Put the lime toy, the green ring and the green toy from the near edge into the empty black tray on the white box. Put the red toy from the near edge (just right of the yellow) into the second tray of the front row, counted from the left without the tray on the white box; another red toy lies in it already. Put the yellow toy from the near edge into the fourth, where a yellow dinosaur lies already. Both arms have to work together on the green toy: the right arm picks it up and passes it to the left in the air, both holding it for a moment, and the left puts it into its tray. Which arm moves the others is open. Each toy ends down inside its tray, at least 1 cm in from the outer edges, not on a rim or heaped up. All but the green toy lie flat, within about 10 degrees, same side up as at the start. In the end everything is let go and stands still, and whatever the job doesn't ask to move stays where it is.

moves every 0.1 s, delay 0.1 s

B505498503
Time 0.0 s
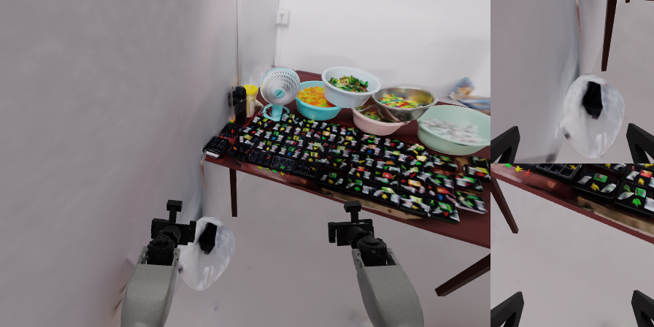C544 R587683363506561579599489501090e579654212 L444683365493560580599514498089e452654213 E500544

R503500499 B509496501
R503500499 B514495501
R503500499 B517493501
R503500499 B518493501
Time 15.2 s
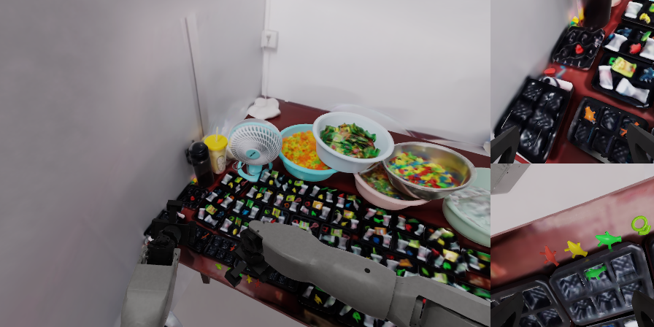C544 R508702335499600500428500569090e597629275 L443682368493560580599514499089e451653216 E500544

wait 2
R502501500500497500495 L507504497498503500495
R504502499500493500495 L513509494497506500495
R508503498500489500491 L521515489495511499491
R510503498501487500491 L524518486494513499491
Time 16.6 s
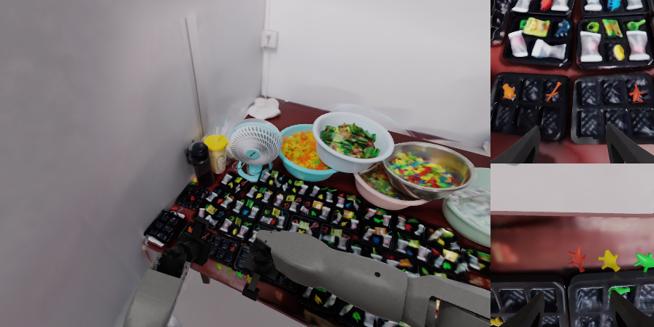C544 R515708332500600500408500539053e603627275 L467698356523573565591506460054e438651213 E500544

R498508497500500500491 L521506491498504500500
R498507497500500500491 L527507489498504500500
R496506495499500501491 L520506491498503500500
R496504496499500501492 L513507492
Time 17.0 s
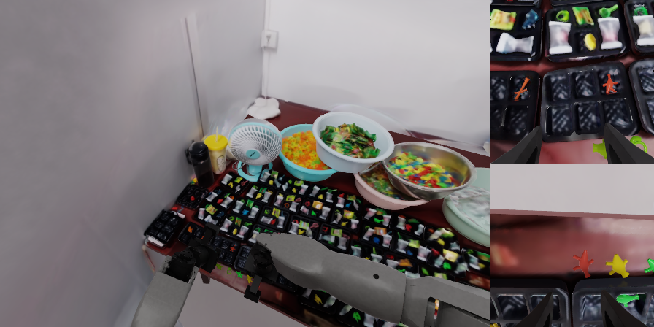C544 R515710332501600501408501539038e603627275 L474701352526575561589506454052e438651213 E500544

R498502497500500501495 L508508492
R498501498 L507510492
R498501498 L507510492
R498501498 L506508493
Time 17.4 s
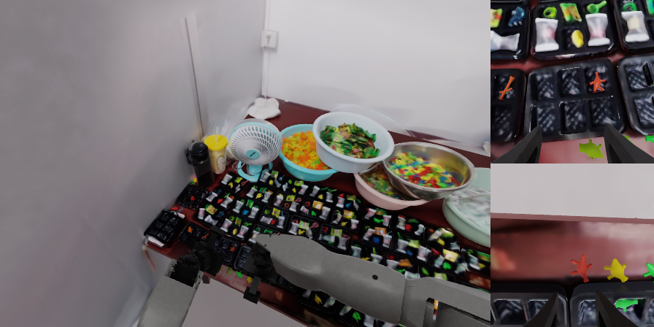C544 R515711331501600500408500538031e603627275 L478703350527575561589506454052e439651212 E500544

R499501498 L504506495
L502506496
L502507496
L502509495
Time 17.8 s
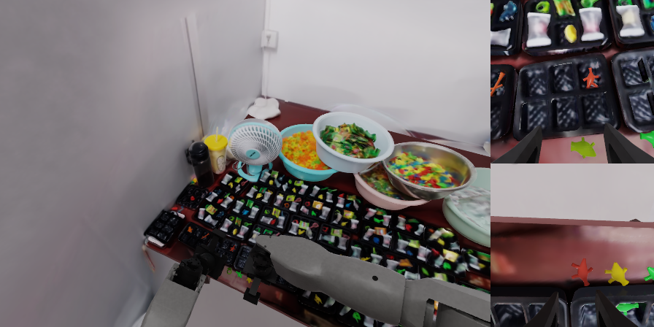C544 R515711331500600500408500538031e603627274 L479705349527575561589506454052e440651210 E500544

L501508495
L502505497
L501502499
hold
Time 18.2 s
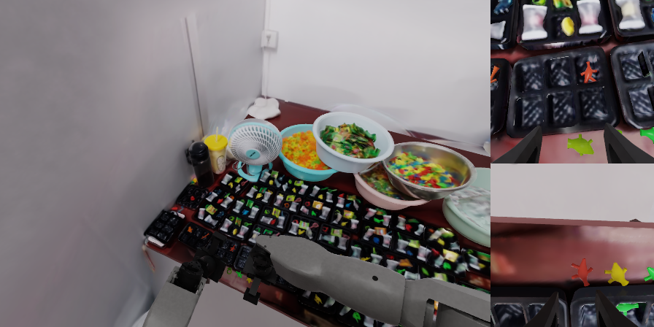C544 R515711331500600500408500538031e603627274 L479707348527575561589505454052e441651210 E500544

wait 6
L499506498501501500495
L498512496501502500495
L498517493499502500491
L498517491499501500494
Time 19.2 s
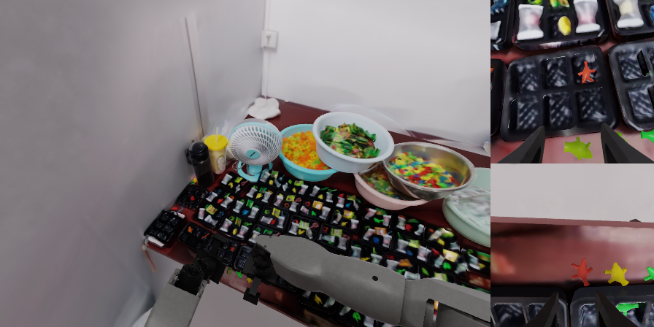C544 R515711331500600500408500538031e603627274 L480709347528574561588506453045e441651209 E500544

L498513493
L499510494
R495504496 L499507496
R492509492 L500504497
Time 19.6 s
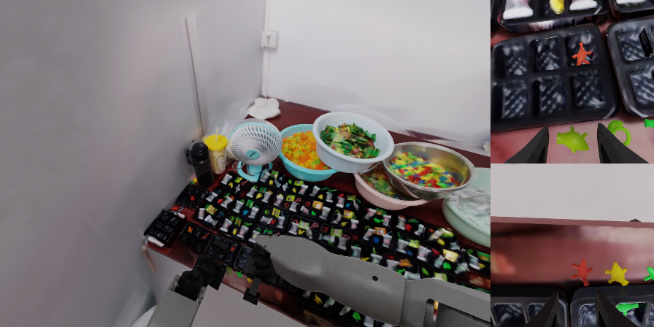C544 R515711331500600500408500538031e603628274 L479714345529574561588505452040e441651208 E500544

R493511492 L499503498
R495512494 L499504497
R499509499 L499504497499500500495
R501507501 L500504497499500500495
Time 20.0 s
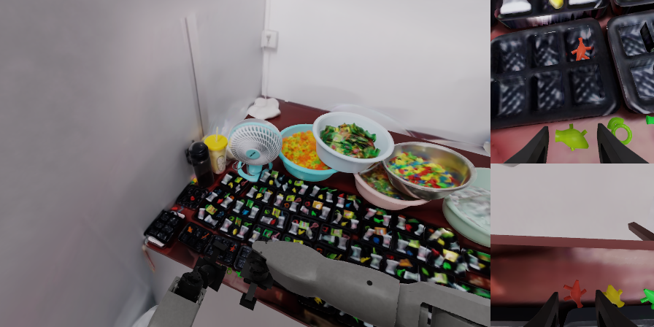C544 R512715329500600500408500538031e601629273 L479715344529574561588506452039e441651208 E500544

R500505500 L500502499500500500491
R500505499 L500501499500500500491
R499503498499500500495 L500500499500500500491
R499502499499500500495 L500500499500500500491
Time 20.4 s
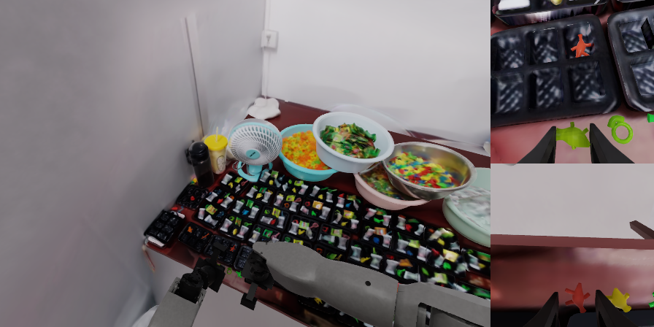C544 R513717329500600500408500539030e600629273 L479716344528574561588506452027e441651207 E500544

R498502499500500500491 L498495495500500500491
R498502500500500500491 L497491490500500500495
R497502500500500501491 L495481493499499500495
R495502500500500502492 L492472500500498500495
